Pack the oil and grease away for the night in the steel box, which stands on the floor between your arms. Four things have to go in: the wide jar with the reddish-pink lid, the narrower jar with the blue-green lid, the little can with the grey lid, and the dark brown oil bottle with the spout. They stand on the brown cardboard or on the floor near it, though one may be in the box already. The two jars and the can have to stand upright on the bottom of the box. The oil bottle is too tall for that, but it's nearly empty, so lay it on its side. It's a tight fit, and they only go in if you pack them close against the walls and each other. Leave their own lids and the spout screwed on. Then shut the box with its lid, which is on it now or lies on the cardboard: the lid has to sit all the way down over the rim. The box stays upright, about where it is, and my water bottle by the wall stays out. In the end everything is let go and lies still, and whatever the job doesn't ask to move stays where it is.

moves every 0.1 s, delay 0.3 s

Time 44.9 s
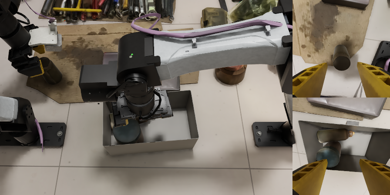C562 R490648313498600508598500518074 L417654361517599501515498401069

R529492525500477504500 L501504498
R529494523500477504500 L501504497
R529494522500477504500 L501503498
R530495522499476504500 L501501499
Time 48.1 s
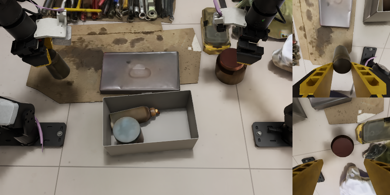C562 R557647362489599502520500598094 L430637353518598502509501400039

L523480491501493497490
L525480490501494498490
L533476487502496497490
L525481493501495497490
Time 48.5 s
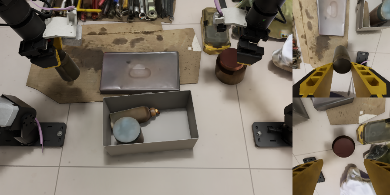C562 R557647362487599501520502598094 L439631347520598502508500400039

L525485494500493498490
L529486492500493499490
L538483488501495498490
L530487493502495498490
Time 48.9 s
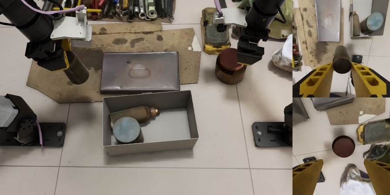C562 R557647362487599501520502598094 L447626341522597502507500400039

L530491495502493498490
L534493493502493499490
L543492489502495498490
L535493494502495497490
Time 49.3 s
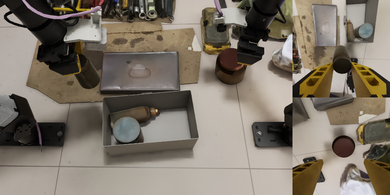C562 R557647362487599501520502598094 L455622336522598501506500400039

L535497495502494497490
L538499493502495498490
L547501488502496498490
L539501492502497497490
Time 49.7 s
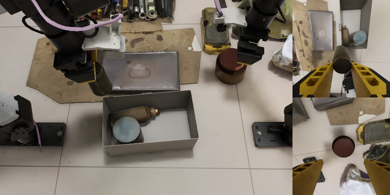C562 R557647362487599501520502598094 L464621330520598500506499400039

L538503493502496497490
L540503492502496497490
L548505488501497498490
L540505491501497497490
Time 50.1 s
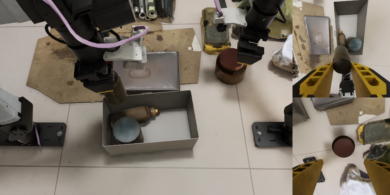C562 R557647362487599501520502598094 L473623325517598500505499400039

L539506491501497497490
L538505490501497497490
L542505489501498497490
L536506491501498498490
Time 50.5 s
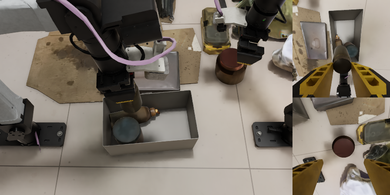C562 R557646362487599501520502598094 L483625320515599500506499400039

L530506494501497498490
L527503495501497498490
L526503495502498498490
L524504496502499498490
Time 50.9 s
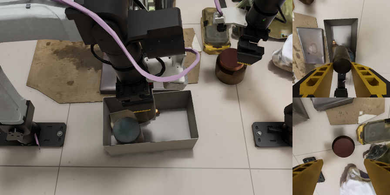C562 R557646362487599501520502598094 L492627316514599499506498400039

L520505498
L516503500
L517502501502498498490
L517502500
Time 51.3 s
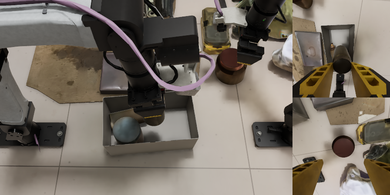C562 R557646362487599501520502598094 L497628313514599499506498400039

L518504499
L517505499
L514504501
L512502502
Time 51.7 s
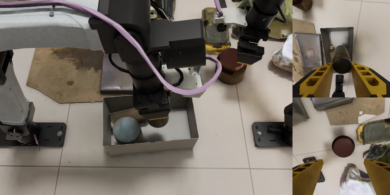C562 R557646362487599501520502598094 L499628312514599499507498400039

L511502503
L511501503
L510502503
L510502503
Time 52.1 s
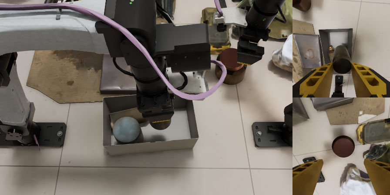C562 R557646362487599501520502598094 L500629311514599499507498400039

L509502503
L507501502
L505500501
L502499501
hold
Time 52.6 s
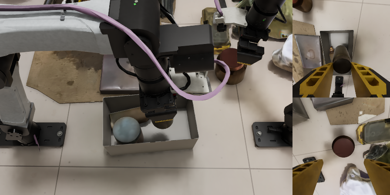C562 R557646362487599501520502598094 L502630312514599501508500400039

hold
hold
hold
L494506498499501501490
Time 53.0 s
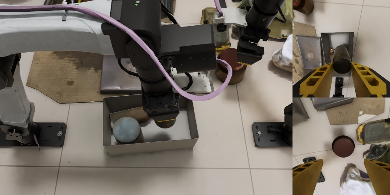C562 R557646362487599501520502598094 L503630312515599501508500400039

L488513496
L488527496
L489534496
L497535497499501497490
L503536497499500495490
L506521497499500494490
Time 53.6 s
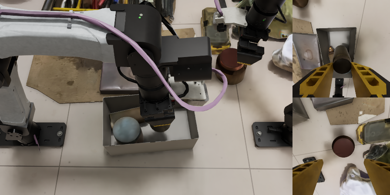C562 R557646362487599501520502598094 L500637312511599501507500400039

L502515498499500494490
L497512499499500494490
L486509500499500496490
L480503500
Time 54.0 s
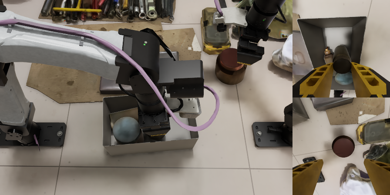C562 R557646362487599501520502598094 L499649311510599501507501400039

L481495500499500497490
L482493500499501497490
L483495501
L482500501
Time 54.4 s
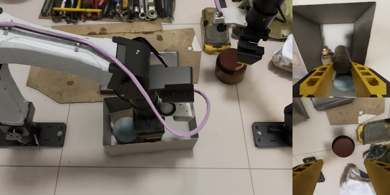C562 R557646362487599501520502598094 L495654311512599501507500400039

L482502501
L482503500
L485505500
L489507500
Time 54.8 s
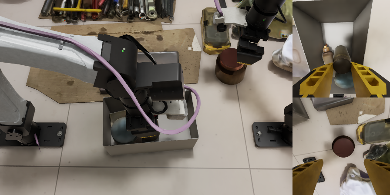C562 R557646362487599501520502598094 L493652312515599501507500400039

L491506500
L492504500
L492502500
L491502500
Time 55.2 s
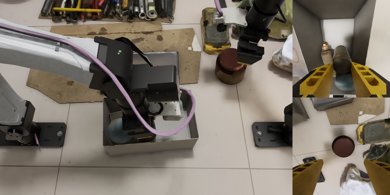C562 R557646362487599501520502598094 L491654312515599501507500400039

L492502500
L492502500
L492500500
L494499500
L495499500
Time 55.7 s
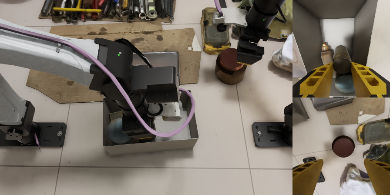C562 R557646362487599501520502598094 L491655312515599501507500400039

L496500500
L497501499
L498501499
L498501499
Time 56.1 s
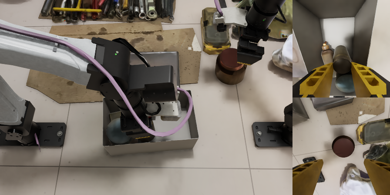C562 R557646362487599501520502598094 L490655312516599501506500400039

hold
hold
hold
hold
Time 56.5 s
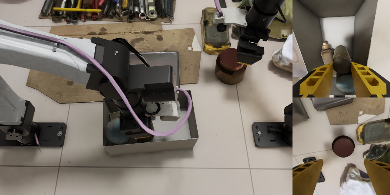C562 R557646362487599501520502598094 L490655312515599501506500400039

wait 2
L501500500500499500514
L500500500500499500508
L501500500500499500507
L502500500
L503500500
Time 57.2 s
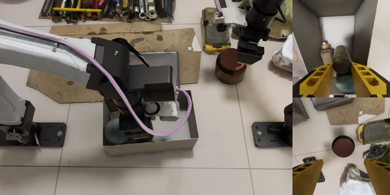C562 R557646362487599501520502598094 L489655312515599501506500400043

L503500500
L503500500
R497511501 L503492500
R495522502 L503485500
R494536502 L499473503499496498500
R493546502500501499500 L496462507497492496500
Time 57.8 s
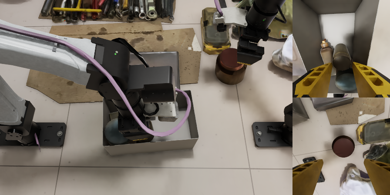C562 R557646362487599501520502598094 L488655312513599500506500400046

R493542502 L488466514494486495500
R493533504 L481474519492480494500
R495520506 L477483520490477495540
R496513504 L475492518489476496540
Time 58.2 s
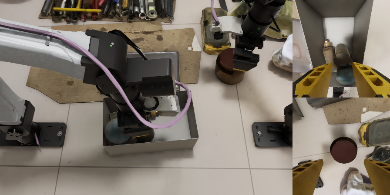C562 R556655361488599501520502598094 L488649313516599500511498401046

R499510500 L476494516489476496529
R500510497 L478494516488476496508
R501510495497500498500 L480492516488476495500
R501509495497500498500 L480492517488476494500
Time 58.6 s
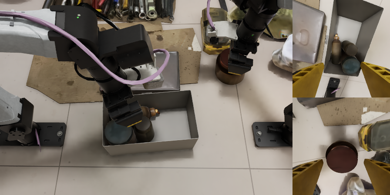C562 R554659364486599504521499598094 L481643320523597496534489407087

R502508495497500498500 L479493516488477495500
R501504497 L479493516488477495500
R501501499499500500460 L480493516488477494500
R500500500500500500460 L479494515488477494500
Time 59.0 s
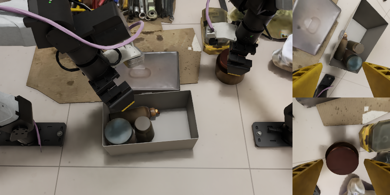C562 R554661363487599503521500598094 L474640327530595493556477421093

R500500500500500500460 L480493514488478495500
R500500500500500500460 L481493513488479495500
R500500500500500500460 L484494511489482495500
R500500500500500500460 L486496508490485496500
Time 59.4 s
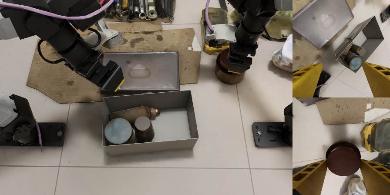C562 R555662363488599502521501598070 L467638335538592493573466441093

L490497504492490497500
L494498501493493497500
R500489500 L497499499495496498500
R500478500 L499500497497499499500
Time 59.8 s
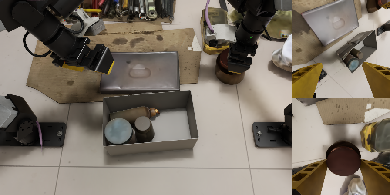C562 R555662363488599502521501598070 L461635340544590494582457461093

R496465497 L500500497
R490452495501499501490 L500500498
R489454495502498502490 L500500498
R485456487502498503490 L500500498
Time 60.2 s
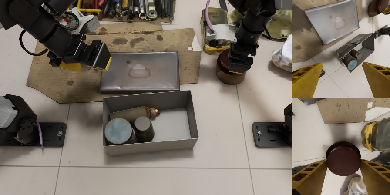C562 R555660362489599500521502598070 L460635340546589494583455467093

R483459480501498503490
R478459475501498502490
R476457475501498503490
R476456477502499504490
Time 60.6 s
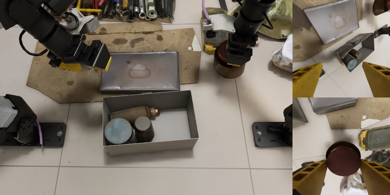C562 R550650360489599501518501598070 L460635340546589493583455467093

R477456477502500504490
R477459475502500503490
R476461474502499503490
R475465474501499503490
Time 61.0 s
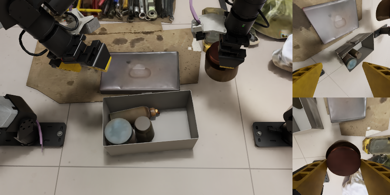C562 R543642354488599499512502599070 L460635340546588492583454467093

R473471474500499503490
R471477474500500502490
R470480474501499503490
R469485473501499503490
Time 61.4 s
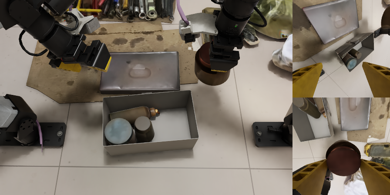C562 R533631344486599500506501600070 L460635340546588492583454467093

R468488474501499504490
R466491474501500504490
R465495475502500505490
R465497478502500507490
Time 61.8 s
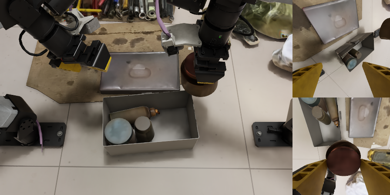C562 R523628334487599499501502600070 L460635340546588492583454467093

R467496482502500508490
R473493490502501508490
R475492493502501508490
R476490494502500508490
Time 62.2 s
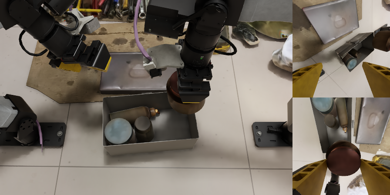C562 R514631324489599498497502600070 L460635340546588492582454467093

R477490493502499508490
R478490493501499507490
R481489495501500507490
R483488498501500507490
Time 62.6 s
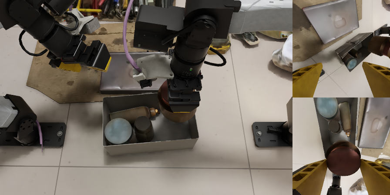C562 R510633320488599498496501600070 L460635340546588492582454467093

R484488498501500507490
R484488497501500507490
R483489496501500507490
R484489496501499507490
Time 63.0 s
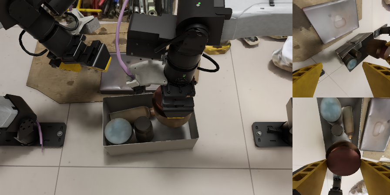C562 R507634318488599498495501600070 L460635340546588492582454467093

R486488498501500507490
R487486500501500507490
R488486501501500507490
R489486502501500507490
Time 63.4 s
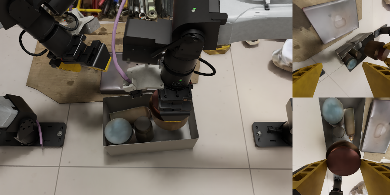C562 R505635317488599498494501600070 L460635340546588492582454467093

R490486502501500507490
R490486502501500507490
R491488501501500506490
R493491501501500505490
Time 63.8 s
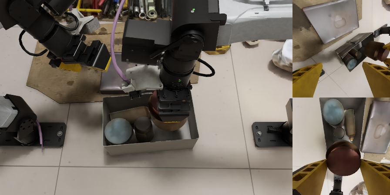C562 R504635316487599498494501600070 L460635340546588492582454467093

R497495501
R499497500
R500497500
R501497500
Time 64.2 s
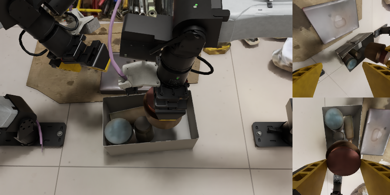C562 R502632317482598499494500600070 L460635340546588492582454467093

R501497500
R501497500
R501497500
R501497500
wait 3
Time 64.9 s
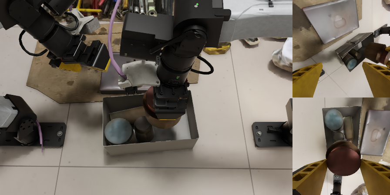C562 R502632317482598499494500600070 L460635340546588492582454467093

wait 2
R508504499500500502490
R516508499499500504490
R518515499499500504490
R515519500499499503490
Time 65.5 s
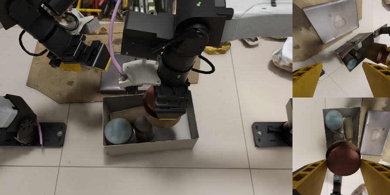C562 R502631317481598499494500600070 L460635340546588492582454467093

R507522502
R504524502500500500490
R502526501
R500528501
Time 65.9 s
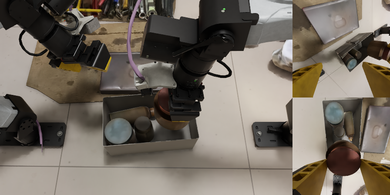C562 R508634316477597499494499600070 L460635340546588492582454467093

R498532502
R497532502
R496524502
R496521502
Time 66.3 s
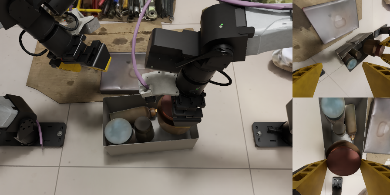C562 R510642316478598499494499600070 L460635340546588492582454467093

R496520502
R498519502
R499519502
R499519503
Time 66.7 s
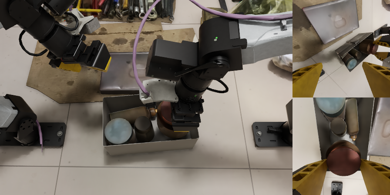C562 R509648316477597499494499600070 L460635340546588492582454467093

R499520502
R501519502
R501519502499500497490
R501520502499500497490
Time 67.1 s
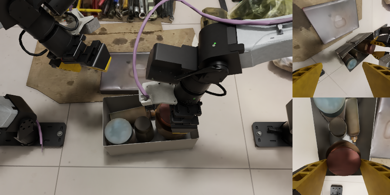C562 R509650316475597499494499600070 L460635340546588492582454467093

R501522501499499497490
R502521501499499496490
R502519501499499496490
R502516501499499496490
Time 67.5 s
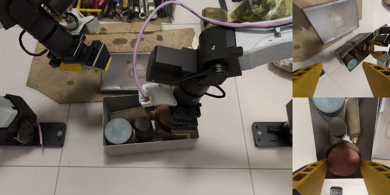C562 R508652316474597500494499600070 L460635340546588492582454467093

R502515501499499496490
R503515501499499496490
R503515501499499496490
R503513500499500496490
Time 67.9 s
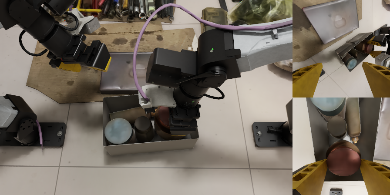C562 R508653316474597500494499600070 L460635340546588492582454467093

R502508500
R501503500
hold
hold
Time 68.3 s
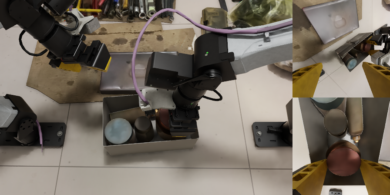C562 R509656316477597499493499600070 L460635340546588492582454467093

hold
hold
R501499499500500500514
R501499499500500500508
R500499500500500500507
